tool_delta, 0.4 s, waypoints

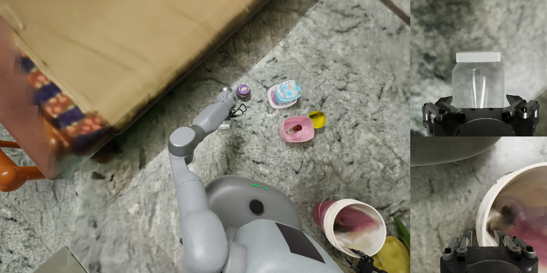R 649 1060 -416, -6 99 13, 43 -9 90, 40. L 85 1255 287, 0 100 1, -100 0 -7, 97. Camera 1305, -1 99 12, 100 1 0

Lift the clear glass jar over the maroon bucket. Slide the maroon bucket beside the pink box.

R499500510500500500495 L503500512500501500496
